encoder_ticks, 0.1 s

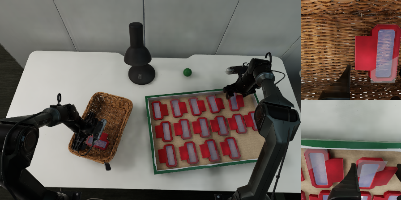R joints -11 135 -109 0 66 -21, 466 -402 62, 0 1 -100, 15 -99 -1, 70. L joints -5 106 -44 -18 36 115, 255 245 41, -7 -18 -98, -96 28 1, 85. Camera 0 0 889, 46 0 -89, 2 -100 1
1928,3581,809,2046,2804,1807,70,1993,3251,1548,1841,2459,3359,85

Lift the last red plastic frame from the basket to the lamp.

1933,3605,819,2046,2778,1806,59,1992,3251,1551,1845,2450,3355,62
